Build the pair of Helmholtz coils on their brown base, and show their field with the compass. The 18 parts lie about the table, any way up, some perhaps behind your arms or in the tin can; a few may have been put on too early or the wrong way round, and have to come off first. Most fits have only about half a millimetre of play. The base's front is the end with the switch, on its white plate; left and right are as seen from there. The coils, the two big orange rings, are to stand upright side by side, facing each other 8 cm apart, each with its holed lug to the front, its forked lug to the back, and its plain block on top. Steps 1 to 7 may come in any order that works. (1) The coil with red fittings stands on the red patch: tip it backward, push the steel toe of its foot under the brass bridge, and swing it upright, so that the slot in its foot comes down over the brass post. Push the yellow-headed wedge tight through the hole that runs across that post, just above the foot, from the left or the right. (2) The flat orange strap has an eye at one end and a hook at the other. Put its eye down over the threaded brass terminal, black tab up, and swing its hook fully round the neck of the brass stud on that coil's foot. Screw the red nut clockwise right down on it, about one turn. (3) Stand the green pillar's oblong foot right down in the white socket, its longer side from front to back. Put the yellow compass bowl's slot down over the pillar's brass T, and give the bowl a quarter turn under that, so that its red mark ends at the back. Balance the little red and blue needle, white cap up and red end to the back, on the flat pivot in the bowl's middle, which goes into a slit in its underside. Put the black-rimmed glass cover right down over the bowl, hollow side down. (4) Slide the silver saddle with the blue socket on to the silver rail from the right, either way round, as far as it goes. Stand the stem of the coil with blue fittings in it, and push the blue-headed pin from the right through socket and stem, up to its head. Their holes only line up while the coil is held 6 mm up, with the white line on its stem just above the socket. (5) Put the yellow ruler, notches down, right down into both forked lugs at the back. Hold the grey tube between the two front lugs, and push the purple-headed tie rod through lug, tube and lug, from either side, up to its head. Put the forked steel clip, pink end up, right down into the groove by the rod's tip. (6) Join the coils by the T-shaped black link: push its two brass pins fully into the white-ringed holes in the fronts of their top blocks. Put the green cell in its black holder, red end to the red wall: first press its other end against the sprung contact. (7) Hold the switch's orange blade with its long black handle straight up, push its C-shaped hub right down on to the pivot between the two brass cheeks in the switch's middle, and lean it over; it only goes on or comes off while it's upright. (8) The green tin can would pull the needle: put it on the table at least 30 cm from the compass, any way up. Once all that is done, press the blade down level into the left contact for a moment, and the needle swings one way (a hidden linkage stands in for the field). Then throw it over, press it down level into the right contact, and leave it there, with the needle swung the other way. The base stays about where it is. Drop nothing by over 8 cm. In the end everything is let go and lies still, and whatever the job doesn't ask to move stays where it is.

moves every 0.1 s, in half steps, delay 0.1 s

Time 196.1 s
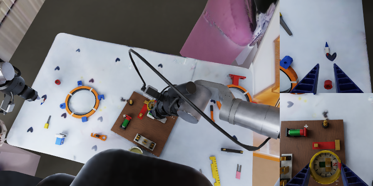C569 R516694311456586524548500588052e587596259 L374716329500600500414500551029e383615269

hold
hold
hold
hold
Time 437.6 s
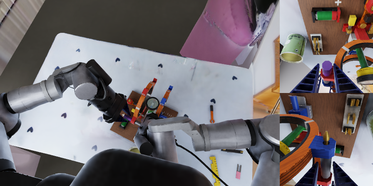C569 R503694290488593534456525414028e580610262 L490694296541589479546500589028e401624282

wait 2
R502472489 L497490503
R504444481 L495480503
R504438472495496514518 L493472504
R506450464489494523518 L493470504
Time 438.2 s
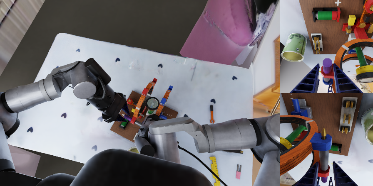C569 R504686286484594531456522413035e584606259 L489691296540589479546500589028e400622283

R515466457484496526511 L492470500
R512476456481496531500 L491470496
R517478461481500533500 L490474486500502500540
R522476464484502535500 L491478480500504500540
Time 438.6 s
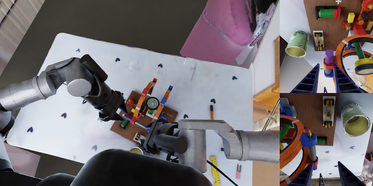C569 R507680276463591518456500410046e598600246 L487685295540589479546500589041e398619282

R527474467488504536500e561482403 L491482469500504500540
R530476472488508536500e551482402 L489488463500504500538
R535480475489514533500 L490490459500506498525
R543482484491518533500 L490490457500506500511
